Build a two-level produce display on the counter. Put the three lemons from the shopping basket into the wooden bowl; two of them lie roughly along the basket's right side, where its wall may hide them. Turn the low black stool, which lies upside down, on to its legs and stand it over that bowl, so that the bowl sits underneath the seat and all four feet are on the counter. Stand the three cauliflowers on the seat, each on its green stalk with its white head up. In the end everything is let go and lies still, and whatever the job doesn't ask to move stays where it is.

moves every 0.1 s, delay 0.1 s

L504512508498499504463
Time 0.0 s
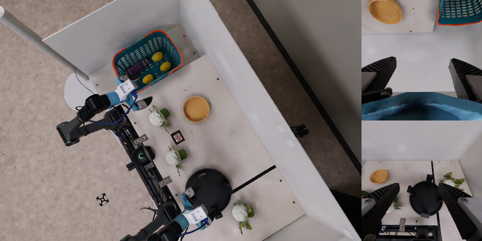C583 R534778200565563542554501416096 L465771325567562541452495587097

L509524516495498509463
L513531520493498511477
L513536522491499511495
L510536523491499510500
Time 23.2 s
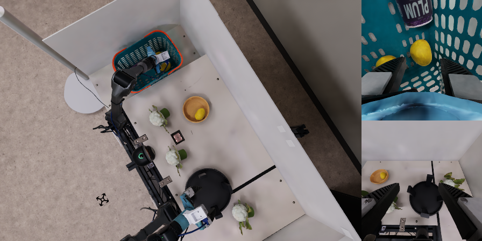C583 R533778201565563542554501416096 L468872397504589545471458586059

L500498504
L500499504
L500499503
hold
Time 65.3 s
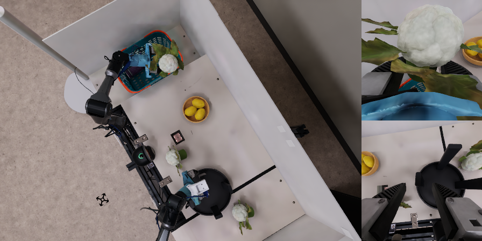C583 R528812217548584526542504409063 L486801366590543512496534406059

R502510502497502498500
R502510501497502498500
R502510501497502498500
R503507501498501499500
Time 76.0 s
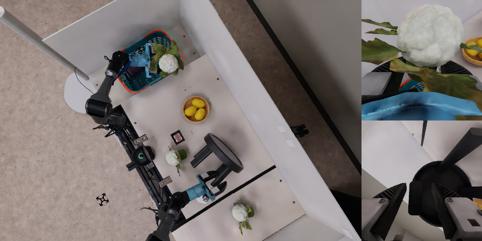C583 R560814219589518541460572556061 L486801366590543512496534406058

hold
hold
hold
R500498501
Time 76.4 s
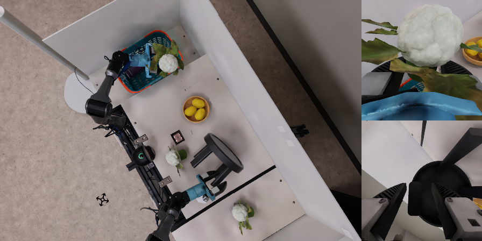C583 R560814218589518541459572557061 L486801366590543512496534406058

R500498501
R500498501
R500498501
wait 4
R495496498
R489493497501500498500
R486491494
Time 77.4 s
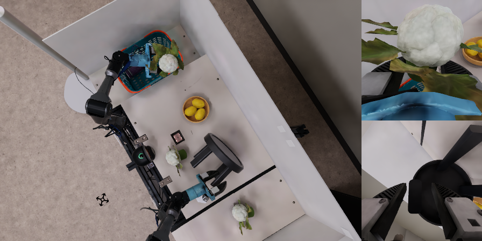C583 R558812219589517542459571558061 L486801366590543512496534406058

R485492491
R484495488
R483497487499501499500
R480495488499499500500
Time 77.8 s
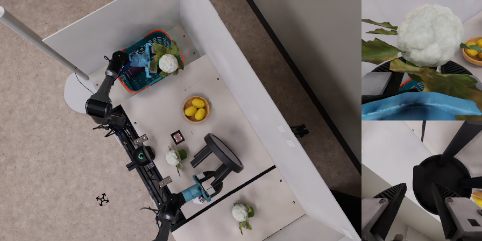C583 R552808218589514543460570559061 L486801366590543512496534406058

R478492490499497501500
R484476503500494499500
R491460516501493497500
R500447529502492493519
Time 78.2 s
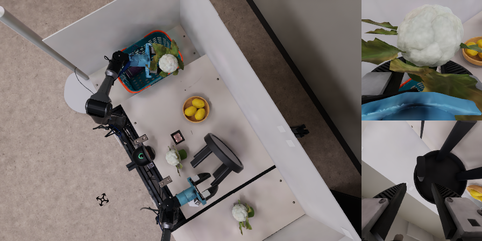C583 R547800218587512548458569559061 L486801366590543512496534406058

R505443537501491491519
R511447540497489490510
R514451543493487489500
R511467542488483492500
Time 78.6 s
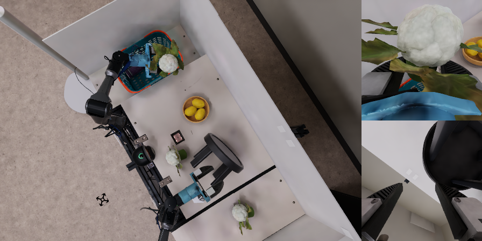C583 R550780229583501556460571558079 L486801366590543512496534406058

R506479540485481494500
R499493534482480498500
R495502529481480501500
R493507523479482503500
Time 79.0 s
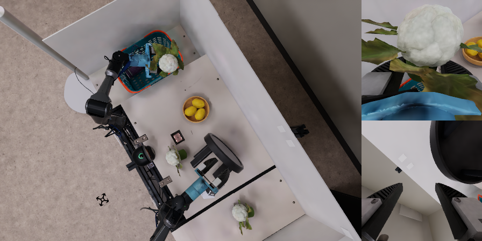C583 R552773240570508571453580537079 L486801366590543512496534406058

R493507517478483503500
R495508511476485503500
R497510507475488504500
R500514502474491504500
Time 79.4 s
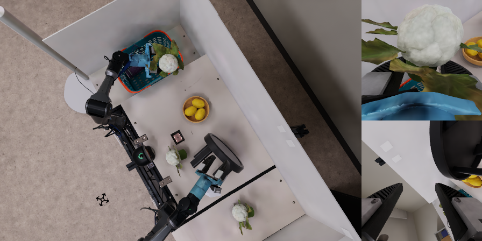C583 R550772245556526579448585509079 L486801366590543512496534406058

R503516498474493504500
R505518495474494504500
R505520494474495504500
R505522494474496504500
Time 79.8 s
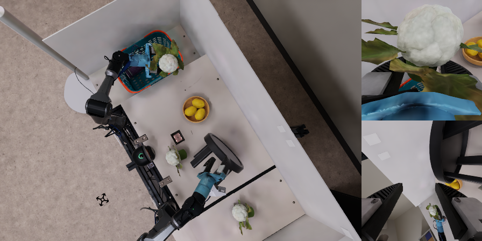C583 R550774246549548573447583482079 L486801366590543512496534406058

R506523493473497504500
R506524494474498504500
R505524495476498504500
R504521495481499503500
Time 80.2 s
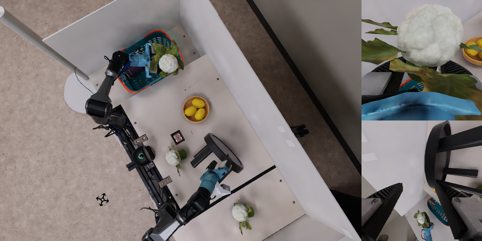C583 R553780245546567559445573460079 L486801366590543512496534406058

R504518496486499503500
R504515497489500502500
R504515498490500502500
R504515499490500502500
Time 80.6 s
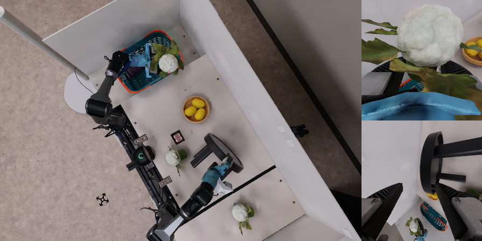C583 R554783245544574551445567451079 L486801366590543512496534406058

R504515499490500502500
R503512498492500502500
R502509498495500502500
R500507498496500502500
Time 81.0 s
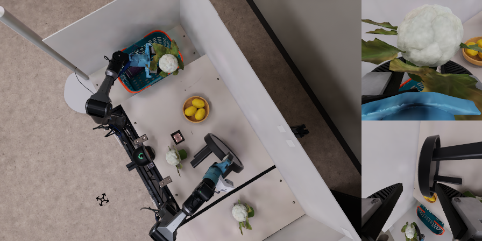C583 R555786245543577546444563446079 L486801366590543512496534406058

R500506498497500501500
R500506498497500501500
R500506498
R500505498
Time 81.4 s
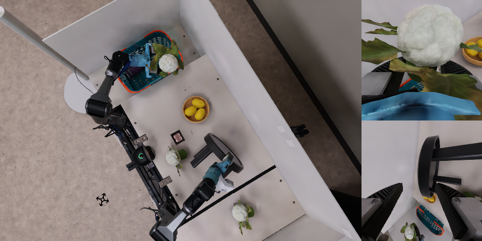C583 R555786245543578545444562445079 L486801366590543512496534406058

R500503499
hold
hold
hold
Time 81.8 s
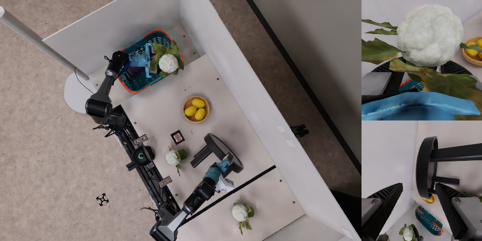C583 R555787245543579544444561445079 L486801366590543512496534406058

hold
R504510503496499501500
R508520507492498503500
R513529510492498503500
R514531511493499502500
R514527510495499501500
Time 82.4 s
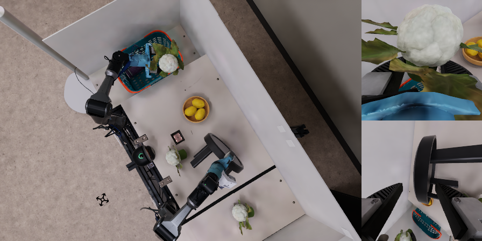C583 R558795248539584538442554439079 L486801366590543512496534406058

R510517507
R509514507
R508513506
R508513506
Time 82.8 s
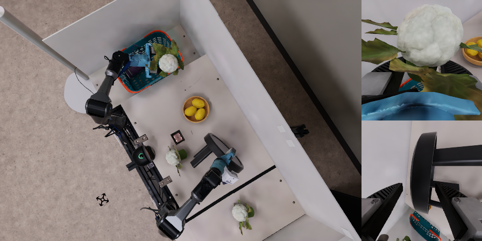C583 R561801250538585536442552438079 L486801366590543512496534406058

R507513505
R506510503
R506508503
R506508502
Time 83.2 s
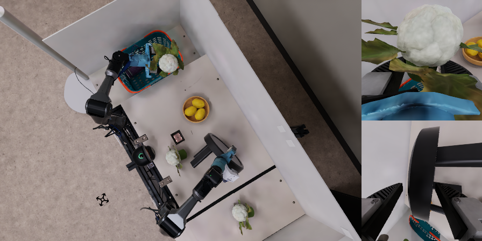C583 R562804252538585536442552437079 L486801366590543512496534406058

R506509502
R506510502
R506508501
R505505500500500500460
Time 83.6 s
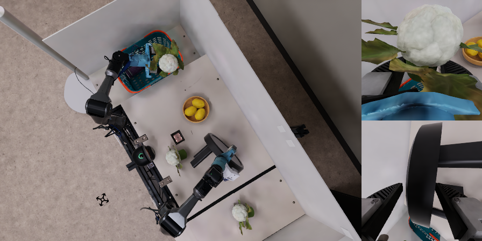C583 R563806253538585536442552437079 L486801366590543512496534406058

R504503499500501500460
R504501499500501500460
R503500499501501500460
R503499499501501499466
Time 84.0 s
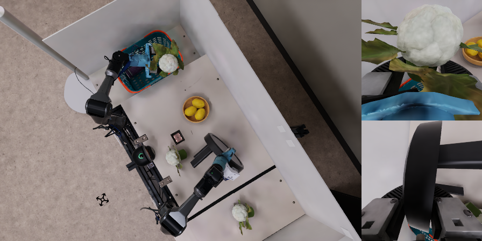C583 R563807253538586535442552437035 L486801366590543512496534406058

R503500499501500499466
R503499499501500499466
R503499499
hold
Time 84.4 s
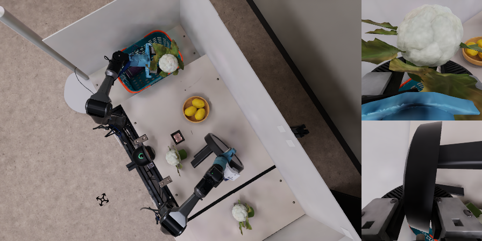C583 R564807252538585535442552437035 L486801366590543512496534406058

hold
hold
hold
hold
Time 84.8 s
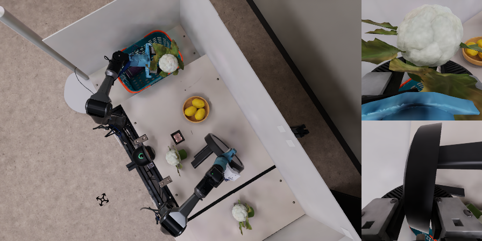C583 R564807252539585536443552437035 L486801366590543512496534406058

R500487501
R500475502501500499490
R501458505504499496490
R501442508508499493490
R503434516514497487490
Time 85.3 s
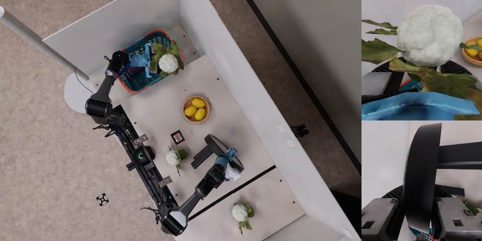C583 R564803252538586535443551436035 L486801366590543512496534406058

R503434522518496482490
R501437524520495480490
R500438526522494479490
R500439525523494478490
